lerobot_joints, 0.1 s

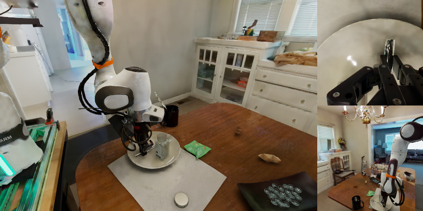R joints -10 26 1 -149 -6 177 -15, 408 -51 22, -1 0 -100, -19 98 0, 15. Camera 285 -527 485, 34 82 -46, 92 -39 -2
{"j1.pos": -9.6, "j2.pos": 26.3, "j3.pos": 1.2, "j4.pos": -149.3, "j5.pos": -5.5, "j6.pos": 177.5, "j7.pos": -15.2, "grip.pos": 18}

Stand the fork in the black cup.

{"j1.pos": -10.4, "j2.pos": 24.0, "j3.pos": 2.1, "j4.pos": -150.2, "j5.pos": -5.3, "j6.pos": 175.5, "j7.pos": -15.4, "grip.pos": 0}
